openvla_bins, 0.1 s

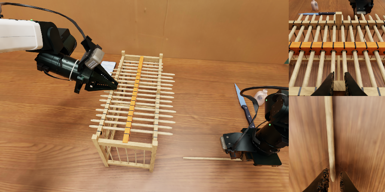R 313 187 505, 0 63 78, 3 -78 63, 14. L -93 -33 472, 90 36 26, -11 75 -65, 12. Camera 523, 2 -66 -75

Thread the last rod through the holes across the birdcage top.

128 129 128 126 128 128 37 128 128 128 128 128 128 0
